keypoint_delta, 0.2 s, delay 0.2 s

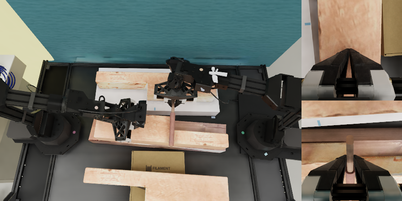R 87 735 265, 1 99 -15, 100 -3 -9, 10. L -53 754 183, 49 87 -4, -7 0 -100, 0. Camera 915, 0 94 35, 100 0 0

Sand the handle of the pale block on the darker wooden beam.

R546493488507501506487502508 L498508500493504502493504502
